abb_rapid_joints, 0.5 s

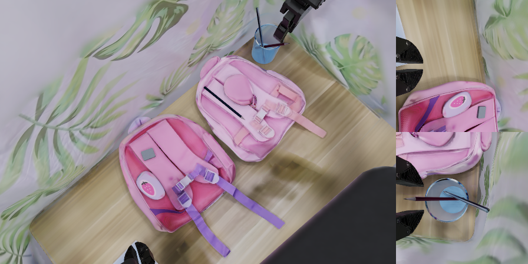R joints -43 -63 44 -73 -69 78 2, 392 -511 164, 5 1 -100, 5 -100 -1, 36. L joints 34 50 -24 -131 43 23 35, 255 184 125, 65 -16 -75, -24 -97 0, 9. Camera 177 48 987, 21 -20 -96, -70 -71 0
T_ROB_R: MoveAbsJ [-43.5,-62.9,44.5,-72.6,-68.8,78.3,2.5], vmax, fine, tool0;
T_ROB_R: g_MoveTo 36.1;
T_ROB_L: MoveAbsJ [34.5,50.4,-24.3,-130.9,43.3,23.2,35.3], vmax, fine, tool0;
T_ROB_L: g_MoveTo 8.5;

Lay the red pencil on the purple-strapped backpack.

T_ROB_R: MoveAbsJ [-42.6,-58.7,48.3,-66.3,-63.4,72.4,6.6], vmax, fine, tool0;
T_ROB_R: g_MoveTo 35.7;
T_ROB_L: g_MoveTo 7.5;
